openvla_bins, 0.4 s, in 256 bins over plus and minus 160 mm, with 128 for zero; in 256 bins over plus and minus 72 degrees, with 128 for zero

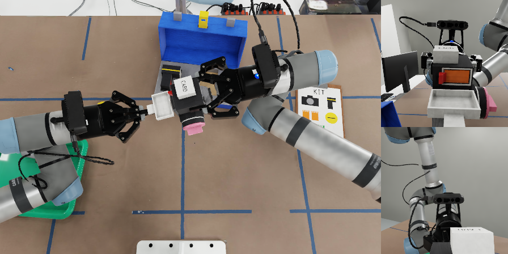R -2 -70 551, -98 21 -1, -21 -96 17, 61. L -97 -37 598, 96 -18 23, 23 95 -20, 0. Camera 821, 0 -35 -94

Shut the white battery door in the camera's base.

128 128 128 128 128 128 60 142 119 100 124 110 132 0
